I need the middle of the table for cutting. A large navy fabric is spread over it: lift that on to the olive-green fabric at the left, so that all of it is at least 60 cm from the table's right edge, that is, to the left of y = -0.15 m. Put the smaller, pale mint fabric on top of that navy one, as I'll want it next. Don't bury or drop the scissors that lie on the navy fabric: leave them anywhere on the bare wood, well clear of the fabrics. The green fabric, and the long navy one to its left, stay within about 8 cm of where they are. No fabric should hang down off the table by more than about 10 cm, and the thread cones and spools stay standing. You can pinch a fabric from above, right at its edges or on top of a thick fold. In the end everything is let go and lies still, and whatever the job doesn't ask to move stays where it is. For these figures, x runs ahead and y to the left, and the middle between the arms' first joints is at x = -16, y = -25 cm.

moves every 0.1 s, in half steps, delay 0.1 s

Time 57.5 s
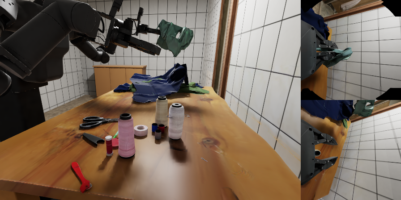C516 R507498405591533525528498404051e402512337 L524465538598519494494500400013e408504560

R496500494 L500524506500498506490
L500522502e492496506
L500524500500502506490e492496506
L500524498500502506490
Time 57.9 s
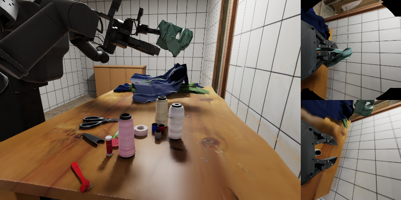C516 R506498404591533525528498404051e401512336 L524465539598519495495500400013e407503561

L502524498500500506490
L502524500502500506490
L502520498
L500512500
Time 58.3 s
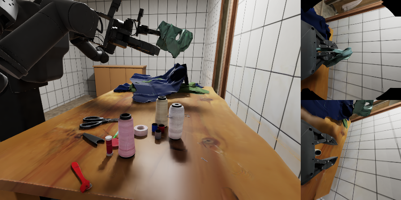C516 R506498404591532526528498404051e401512336 L524467539598521495495500400013e406503561

L500506500
hold
hold
hold
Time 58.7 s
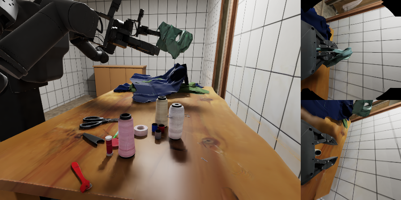C516 R506498404591532526528498404051e401512336 L524468539598521495495501400013e406504561

hold
L482524505496496502490
L462546510492494502490
L453558511490492503490
L470534510494494502490
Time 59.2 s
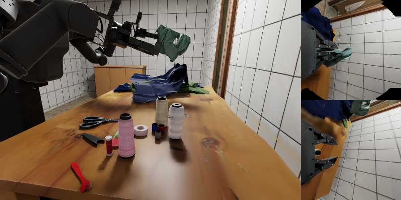C516 R506498404591532526528498404051e401512336 L518476541597522498499496400013e402510559

L472534508496496502490e460520498
L463544512494492502490e445532491
L453560513492492504490
L470534508494494500490
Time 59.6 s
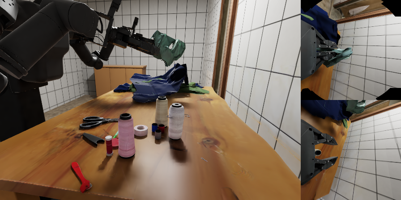C516 R506498404591532526528498404051e401512336 L512484542597525501503492400013e393517556

L475536511496494500490
L467548514494492502490e449532477
L459560516490490505490e438534469
L463562520488490505490
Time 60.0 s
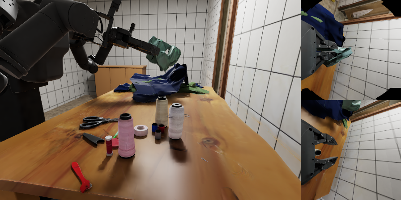C516 R506498404591532526528498404051e401512336 L505493545596526505509488401013e384524550

L467564522486488503490
L469564522484486503490
L473566520482488505490
L477566523482488505490
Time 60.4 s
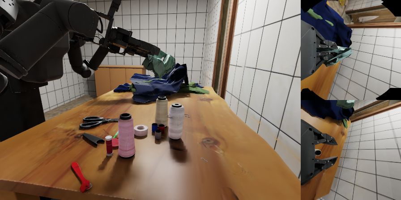C516 R506498404591532526528498404051e401512336 L499507549595530510517477404013e375531541

L479566527482488505490
L487542517490492503490
L489538525490492503490
L490548533486488503490
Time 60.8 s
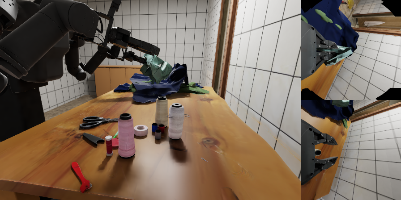C516 R506498404591532526528498404051e401512336 L497516553593533513524469408013e369534535

L486562543482486503490
L489556547480488503490e475500489
L491552557482486503490e482496501
L493546556484486503490
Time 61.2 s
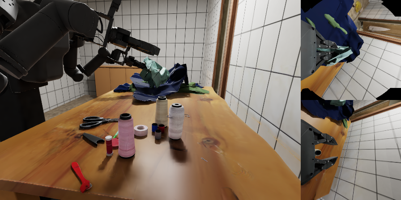C516 R506498404591532526528498404051e401512336 L495527563591537518533458415013e366535531

L496532534490492503490
L500522528492494500490
L502518530492494500490
L500518532492492500490e495492512
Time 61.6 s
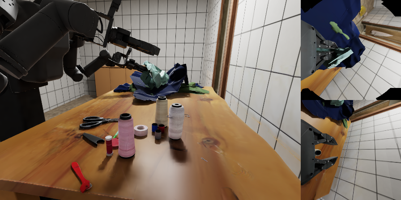C516 R506498404591532526528498404051e401512336 L494534570590540520538453420013e365535532

L499512526492494500490e491490515
L497518518494496502490
L499514516
L499510514496498500490
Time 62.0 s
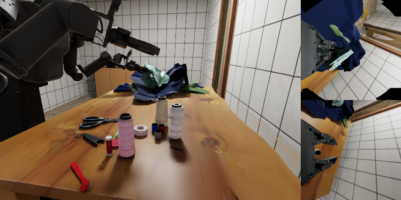C516 R506498404591532526528498404051e401512336 L494536574589541521541450424013e365534534

L499508516
L499506516496496500490
L501506514
L502502508e492494508
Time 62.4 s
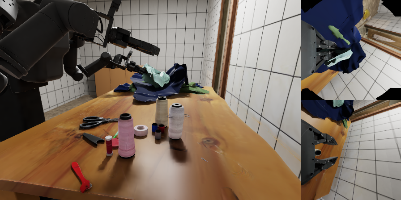C516 R506498404591532526528498404051e401512336 L494538576588542521542448426013e365533534

L500498504e492494508
hold
hold
hold
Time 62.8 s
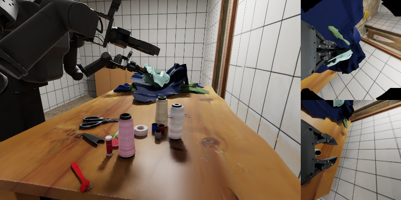C516 R506498404591532526528498404051e401512336 L494538577588542521542448426013e364533535

hold
L500508500500500500530
L500516500500500500530
L474502495504500500525
L446482493508500502509
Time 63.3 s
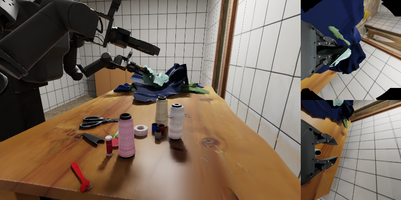C516 R506498404591532526528498404051e401512336 L491538576588541522542450425040e360532534

L444474493508500502500
L438466493510500503500e436474500
L427456490514500503500e424466500
L433438492526502503500
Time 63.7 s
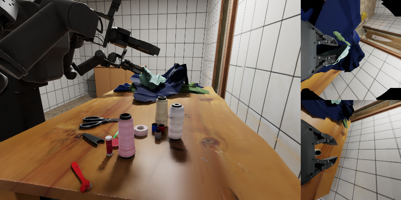C516 R506498404591532526528498404051e401512336 L479532574588541524542455421041e351529533

L449428491534504502500
L463416490538506502500
L471410490540504502500
L486444495524502501500
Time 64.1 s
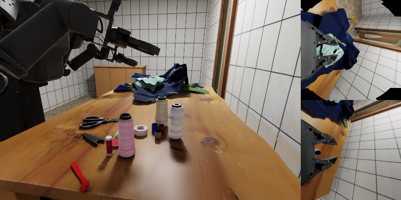C516 R506498404591532526528498404051e401512336 L471514571588534532540479411041e342523534

L496482498508502502500e489484513
Le492488508
hold
hold
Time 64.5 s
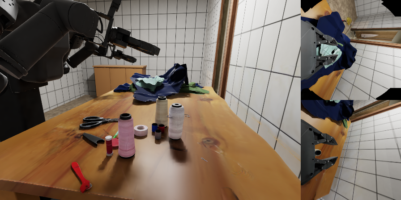C516 R506498404591532526528498404051e401512336 L471513571588535532540481410041e340521536

hold
hold
hold
hold
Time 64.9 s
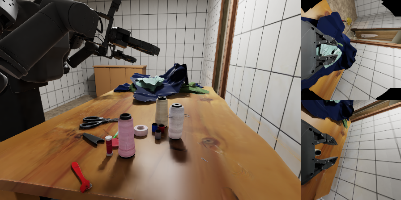C516 R506498404591532526528498404051e401512336 L471513571588534532540481410041e340521536

hold
hold
hold
hold
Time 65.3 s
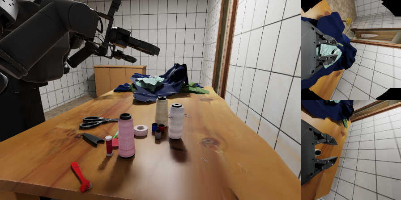C516 R506498404591532526528498404051e401512336 L471513571588534532540481410041e340521536

hold
hold
hold
hold
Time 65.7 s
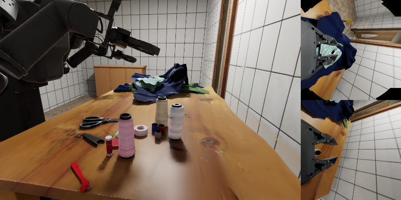C516 R506498404591532526528498404051e401512336 L471513571588534532540481410041e340521536

done
